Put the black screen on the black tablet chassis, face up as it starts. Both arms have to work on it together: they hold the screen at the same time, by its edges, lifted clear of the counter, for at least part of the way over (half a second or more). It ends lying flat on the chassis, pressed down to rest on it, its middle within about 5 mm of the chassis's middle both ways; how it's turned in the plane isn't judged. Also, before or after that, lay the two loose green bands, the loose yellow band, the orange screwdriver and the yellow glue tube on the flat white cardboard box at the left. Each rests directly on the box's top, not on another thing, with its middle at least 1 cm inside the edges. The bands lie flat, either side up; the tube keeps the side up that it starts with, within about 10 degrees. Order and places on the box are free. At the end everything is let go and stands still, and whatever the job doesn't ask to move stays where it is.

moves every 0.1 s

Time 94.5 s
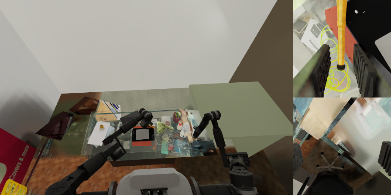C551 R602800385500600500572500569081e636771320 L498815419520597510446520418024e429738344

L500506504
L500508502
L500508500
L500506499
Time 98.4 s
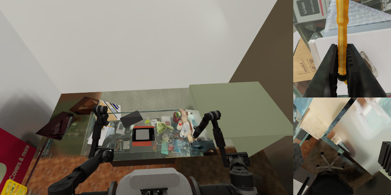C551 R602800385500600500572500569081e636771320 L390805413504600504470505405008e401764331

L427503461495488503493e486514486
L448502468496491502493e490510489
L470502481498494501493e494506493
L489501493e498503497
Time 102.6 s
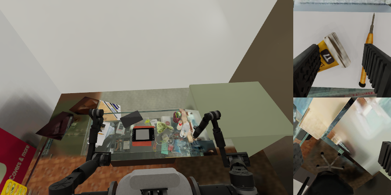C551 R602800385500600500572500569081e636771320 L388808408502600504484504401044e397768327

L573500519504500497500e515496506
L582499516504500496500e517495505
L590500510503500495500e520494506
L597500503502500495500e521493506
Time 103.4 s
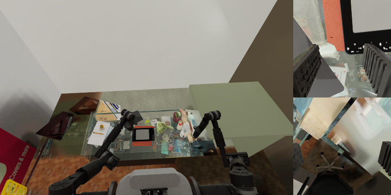C551 R602800385500600500572500569081e636771320 L465808411517598511492512401044e413763331

L592502465497498494500e524491503
L585502460496498495500e524491502
L577503457496498496500e523491502
L568504456496497497500e521492501
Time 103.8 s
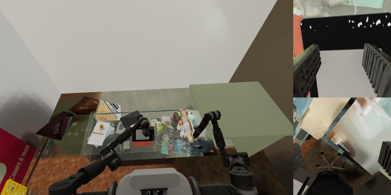C551 R602800385500600500572500569081e636771320 L500809396525597506499507400044e422759333

L558504457496497498500e520492500
L549504460497497498500e518493499
L540504465497498499500e515494499
L530503471497498499500e512494500
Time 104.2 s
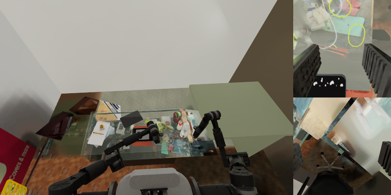C551 R602800385500600500572500569081e636771320 L518811382527596503503502400044e429757333

L521502479e509496499
L512501488499500500500e505498499
L505500495e503498500
hold
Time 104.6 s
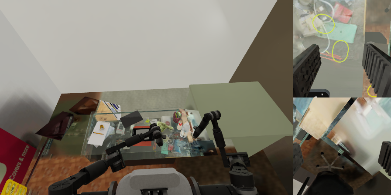C551 R602800385500600500572500569081e636771320 L524812377528596501505500400044e431756333

hold
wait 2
L501504500
L503507500
L503510499
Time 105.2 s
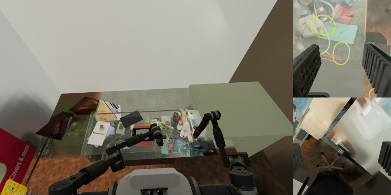C551 R602800385500600500572500569081e636771320 L525813377528596501505500400044e432756332

L504511499e508508489
L502507499e508509488
L503506496
L501508498
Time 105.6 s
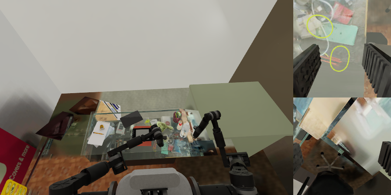C551 R602800385500600500572500569081e636771320 L526816377528596501505500400044e434758330

L500508499
L500507499
L500506500
L500504500
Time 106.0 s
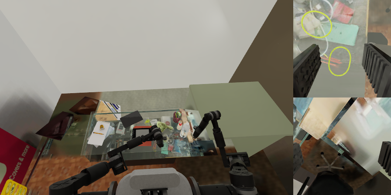C551 R602800385500600500572500569081e636771320 L526819377528596501505499400044e434759329

L500503500
L500502500
L499502499
L500502499
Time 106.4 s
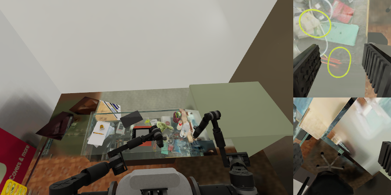C551 R602800385500600500572500569081e636771320 L526820377528596501505499400044e434759329

L500502500500500500485
L500501500500500500485
L500500500500500500493
hold
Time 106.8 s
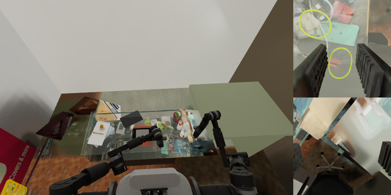C551 R602800385500600500572500569081e636771320 L526820377528596501505500400030e434759329

hold
hold
hold
L500500500500500500488
L500500500500500500488
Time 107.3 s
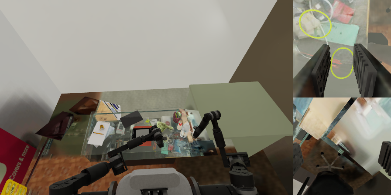C551 R602800385500600500572500569081e636771320 L526820377528596501505500400024e434759329

L500500500500500500494
L500500500500500500494
L500500500500500500494
L500495500500500500504
L500490500
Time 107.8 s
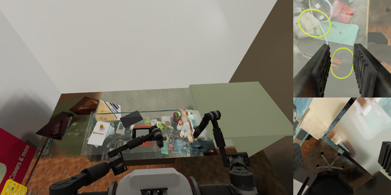C551 R602800385500600500572500569081e636771320 L526819376528596501505499400024e434759329

L500487500
L500486501
L500487501
L501493501
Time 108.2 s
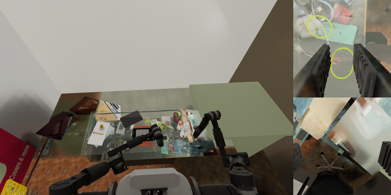C551 R602800385500600500572500569081e636771320 L526815376527596501504500400024e434758330

L501497501
hold
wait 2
L499498502500499499500e499501499
L496494508500497498500e497504498
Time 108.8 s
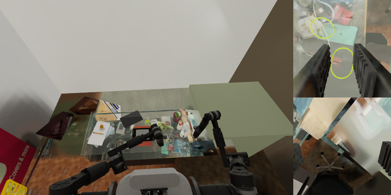C551 R602800385500600500572500569081e636771320 L526814377528596501505500400024e434758330

L491489516500494497500e495506497
L484484525500491495500e493509495
L476480533501487494500e490513492
L464480540501483493500e489516490
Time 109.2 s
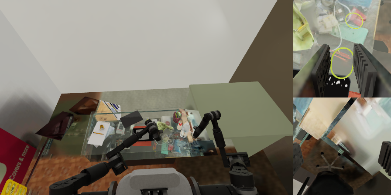C551 R602800385500600500572500569081e636771320 L520807387534594506518500402024e432761328

L450481545501481493500e487517488
L435484547500477493500e487518486
L419488547500474494500e487519484
L403494542499471496500e487519483
